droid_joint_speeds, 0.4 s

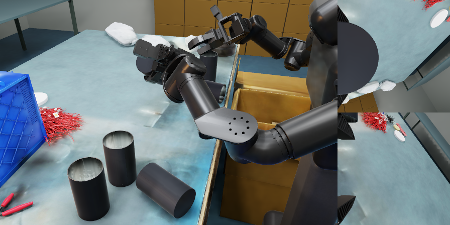R joints -16 -51 -8 -124 -124 33 -69, 528 -334 221, 83 3 -55, -29 -83 -48, 94. L joints -72 23 -60 -87 130 13 44, 636 -92 242, 64 -64 -43, -12 -63 76, 91. Camera 294 863 663, 23 -82 -53, -96 -27 -1

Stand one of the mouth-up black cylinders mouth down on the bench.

[0.71, -0.06, -0.89, 0.08, 0.32, 0.93, 0.02, 0.00, 0.00, 0.00, 0.00, 0.00, 0.00, 0.00, 0.00, 0.20]
